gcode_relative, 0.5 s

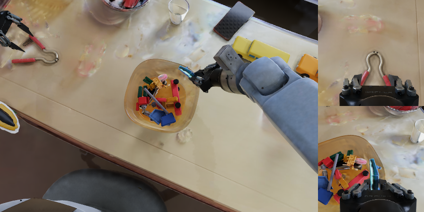R 529 -201 125, 26 46 -85, 89 -46 3, 20. L 528 379 77, -3 -41 -91, -100 7 0, 63. Camera 205 -155 869, 26 4 -96, 24 -97 2

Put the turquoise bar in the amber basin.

T1 G91 G1 X0.1 Y81.0 Z-10.7 A-5.9 B5.1 C20.9 S6.8
T2 G91 G1 X0.0 Y0.0 Z0.0 A0.0 B0.0 C0.0 S63.8
